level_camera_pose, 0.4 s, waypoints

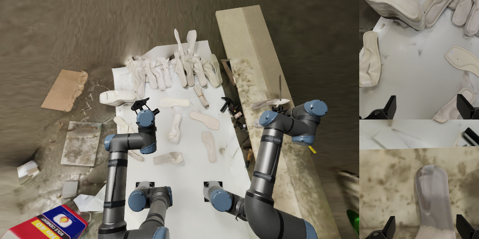R 571 919 175, 1 100 -1, -13 1 99, 87. L -191 925 212, -16 96 24, 82 -1 57, 88. Camera 1215, 0 98 21, 100 0 0
R643730294501600499487501599087 L452731303484596524582499557088

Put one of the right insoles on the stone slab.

R647725291501600500490500599088 L476759329489599504539500592088
